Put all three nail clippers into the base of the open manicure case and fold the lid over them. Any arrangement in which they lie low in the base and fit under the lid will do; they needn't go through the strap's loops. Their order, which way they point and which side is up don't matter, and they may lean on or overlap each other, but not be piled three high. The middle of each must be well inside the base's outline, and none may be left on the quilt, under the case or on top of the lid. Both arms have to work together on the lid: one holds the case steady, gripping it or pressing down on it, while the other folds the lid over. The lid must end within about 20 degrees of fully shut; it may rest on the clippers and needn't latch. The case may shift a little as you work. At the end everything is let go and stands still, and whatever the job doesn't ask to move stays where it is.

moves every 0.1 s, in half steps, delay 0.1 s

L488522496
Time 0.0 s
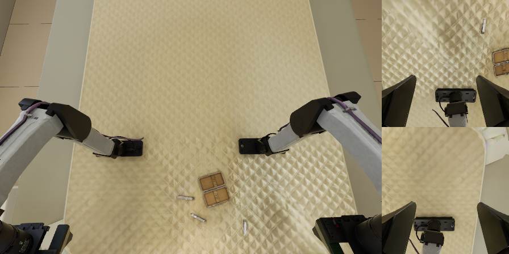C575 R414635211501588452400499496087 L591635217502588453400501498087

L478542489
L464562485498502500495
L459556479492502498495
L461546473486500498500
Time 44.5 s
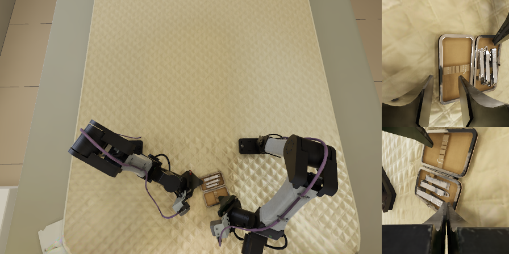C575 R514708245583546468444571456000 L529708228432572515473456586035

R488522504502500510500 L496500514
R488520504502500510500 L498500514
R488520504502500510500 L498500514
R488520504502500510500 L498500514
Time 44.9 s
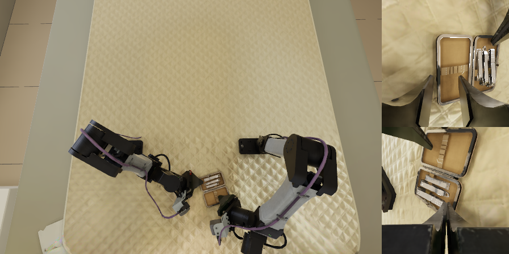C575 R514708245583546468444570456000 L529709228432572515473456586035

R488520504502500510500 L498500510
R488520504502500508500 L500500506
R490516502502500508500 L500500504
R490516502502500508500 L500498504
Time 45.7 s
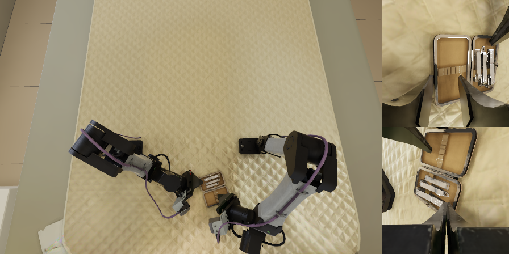C575 R513708245583546468444570456000 L528709230433573515472457586036

R492514506504500506500
R492514506504500506500
R492514506504500506500
R492514504504500506500
R492514504504500506500
R492512504502500506500
R492512504504500506500
R492514506504500506500
R492512504504500506500
R492512504504500506500 L502492500
R492512506502500506500 L502486498
R492512504502500506500 L502480498
R492512504502500506500 L502474498
R492512504502500506500 L500470498
R492512504502500506500 L496464496
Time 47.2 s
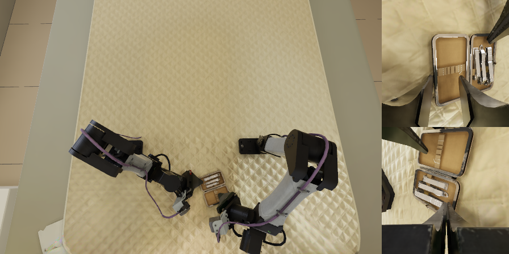C575 R513708245583546468444570456000 L529708231434574515472457586036

R492512504502500506500 L492460496
R492512504 L490456496498500506500
R492512504 L488454500498500506500
R492512504 L486452504498500506500
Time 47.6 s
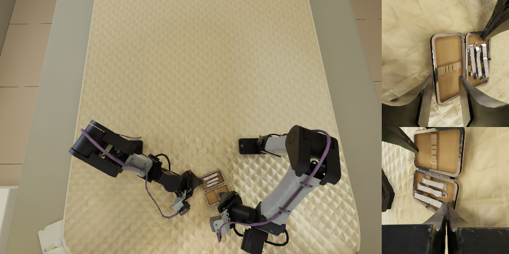C575 R513708245583547468444570456000 L530704232435574515471457585036

R492512504 L482454507500500506500
R492512504 L480456513
R492512504 L477460519
R492512504 L477464525502500506500
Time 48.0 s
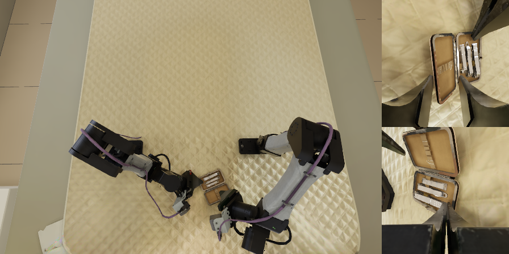C575 R513708245583547468444570456000 L529699234435574514471459586037

R492512504 L477470531504500506500
R492512504 L477478535504500506500
R492512504 L479486535506498506500
R492512504 L479492537506498504500
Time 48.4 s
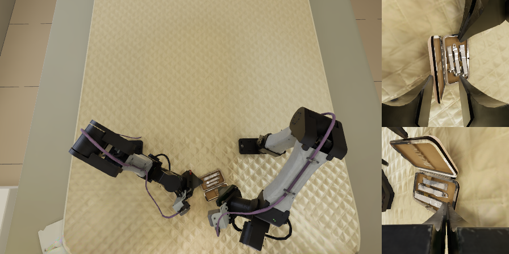C575 R513708245583547468444570456000 L527695238434574513472459587037

R492512504 L481500533506498504500
R492512504 L483506532506498502500
R500482500500500496500 L487512522506498502500
R506452498496500488500 L492516512
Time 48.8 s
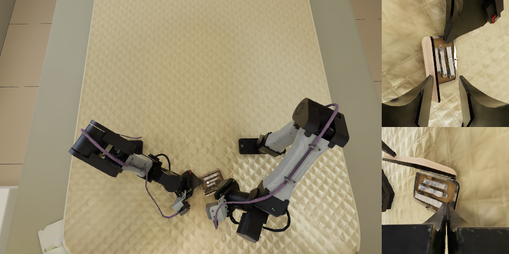C575 R513708245583547468444570456000 L524692244432572514473457586037

R514424494493500480500 L494520504
R516424494493500480500 L498520492
R514398494493500478500 L500520486494498496500
R514372494493500476500 L499514474490498496500
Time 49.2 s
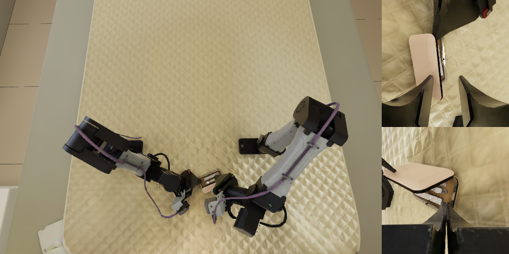C575 R511707246581550469441568456000 L524693249432571519473452583036

R518368495491500474500 L495508470488498500500
R508366496489500468500 L493506472488498500500
R494374500489500466500 L493508474488498500500
R476378507489500464515 L491508478486498500500
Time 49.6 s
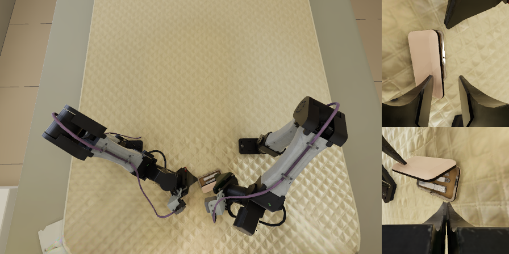C575 R506701249578554469438565457000 L524694250433571520473451583036

R466382513489500462515 L489508480486498500500
R488396508489496462513 L489504474484496502500
R492404510489496464521 L485504474482496503500
R490408514489494464521 L483506475480496505500
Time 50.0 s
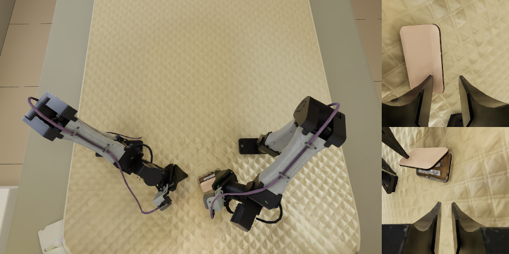C575 R495697251577554466436565459022 L525696253435573523471449581036

R494406516489492462533 L479512479480496507500
R504404510487492460521 L475516479478496507500
R522410503489492462513 L473520473478496507500
R532414499489492462500 L471520469476496509500
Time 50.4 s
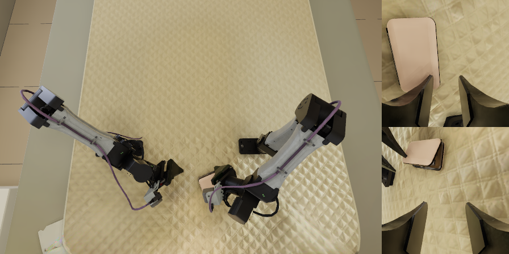C575 R488696253577554466436565459054 L524699258436573524472449581036

R542410495489492460500 L473520461476494509500
R546404491487492458500 L473520457476494509500
R548402491485492458500 L473494451476494511500
R548400489485492456500 L473474449476496511500
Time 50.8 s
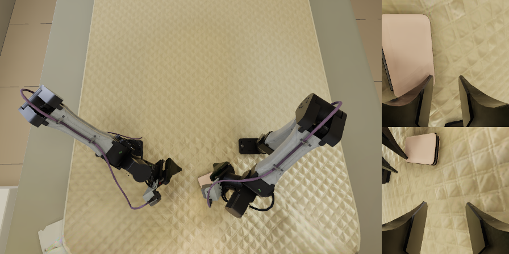C575 R487697255576556467435565460055 L524703260437574524470449581036

R546404487485494458500 L475448449476498511508
R542414485485496462500 L475430449476498509508
R541424483485498468500 L475424449478498509506
R535432481485500472500 L479436455480498507500
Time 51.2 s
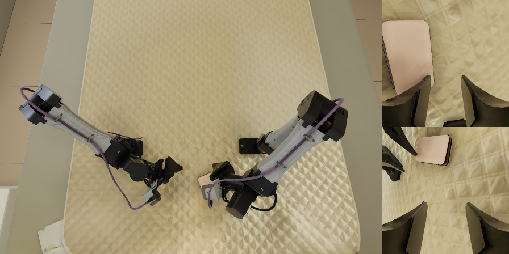C575 R489693255581550469442569458055 L522696258434572520472451583044

R531440481487500476500 L485448464484498504516
R527448483487500480500 L487454466486498504515
R520456485488500484500 L485454462484498506509
R514468488490502488500 L485456460482498505500
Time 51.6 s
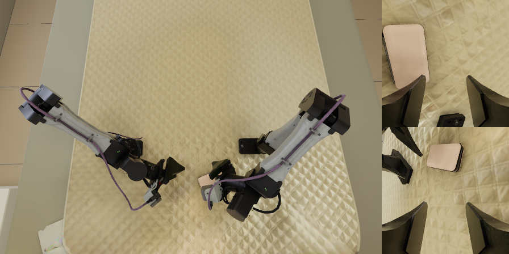C575 R492688254585542468447572455055 L522692259435573521471450582059

R508482492494502494500 L483458459482498507500
R504492494 L483460457480498507500
R500498496 L483460457480498507500
L483462457480498507500
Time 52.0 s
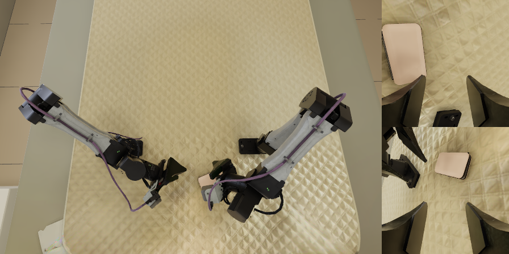C575 R493685253586538467450573453055 L523689259435573522471450582059

R498504498 L481466455480498507500
R498504500 L481472455480498507500
R498504500 L481476455480498507500
R498504498 L481476455480498509500
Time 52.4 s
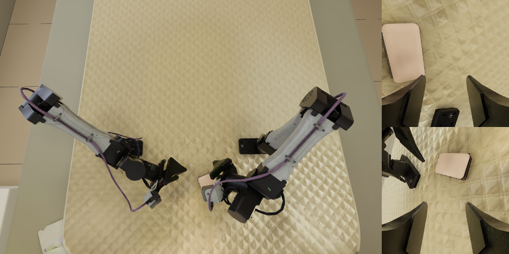C575 R493685253586538467450573453055 L523687259436573522471450582059

R498504498 L481476455478498509500
R498504498 L483480459482498507500
R498504500 L489488470486498506500
R498506500 L491494478488498506500
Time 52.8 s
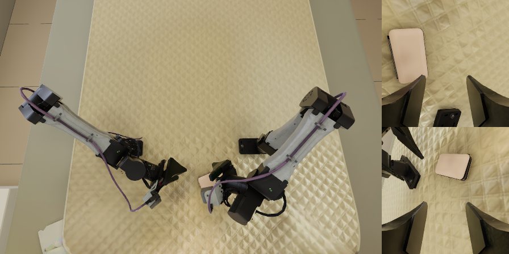C575 R493685253586538467450573453055 L522685257435573519471453583059

R498504500 L492498484492500504500
R498504502 L496498490494500504500
R498504502 L498500494
R498506502
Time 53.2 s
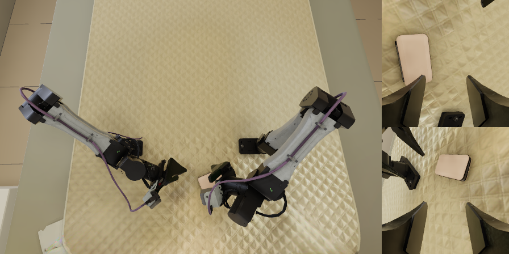C575 R493685253586538466449573453055 L520685254433573516472456585059

R498506502
R498506502
R498504502
R498504502 L502502504
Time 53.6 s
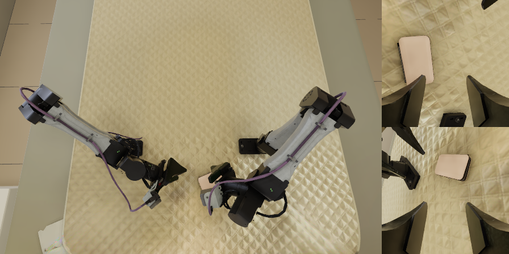C575 R493685253586539466449573454055 L520685254433573515472456586059

L502502504
L502502504
L502502504
L502504504
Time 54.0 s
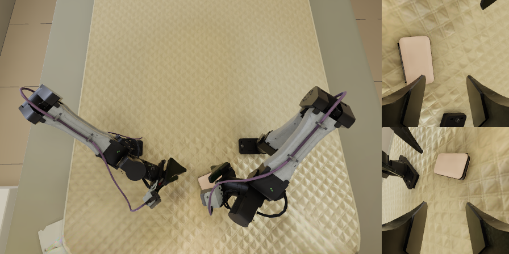C575 R493685253586539466449572454055 L520684254433573515472457586059

L502504504
L502504504
L502504504
L502502504
L502504504
L502502504
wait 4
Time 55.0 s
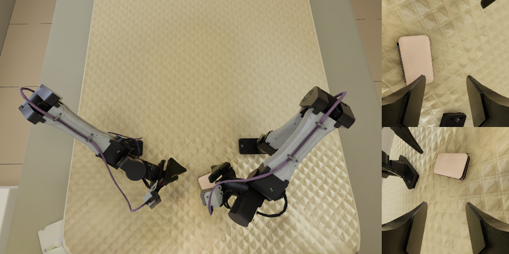C575 R493685253586539466449572454055 L520685254433573515472456586059

done
